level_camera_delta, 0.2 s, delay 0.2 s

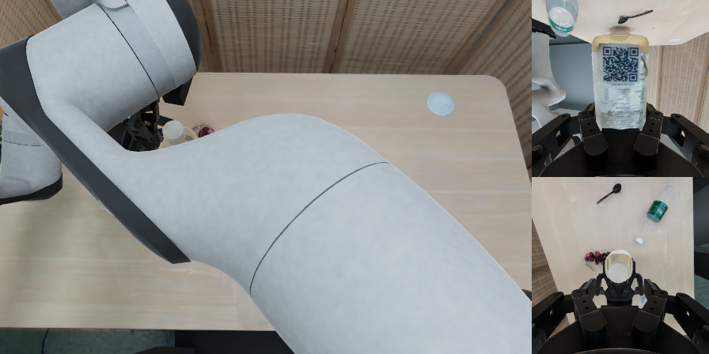R -172 533 308, 0 100 0, -20 0 -98, 68. L -170 679 311, 98 1 -18, 18 0 98, 57. Camera 894, 0 94 35, 100 0 0

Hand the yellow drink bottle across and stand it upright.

R499501501499500500501 L499492496499500499460
